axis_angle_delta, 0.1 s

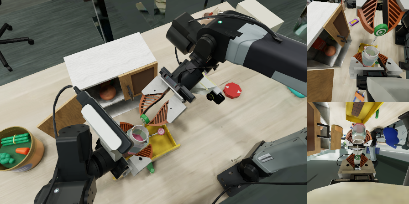R 227 -13 246, -17 87 -46, -96 -25 -11, 25. L 223 27 127, 24 -76 -61, -97 -25 -8, 63. Camera 66 58 659, 41 -21 -89, -46 -89 0

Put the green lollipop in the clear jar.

right position: 0.3 0.6 -1.2; rotation: 0.84 0.50 -0.20 5.0; gripper: 1.1
left position: 0.0 0.0 0.0; gripper: 4.8
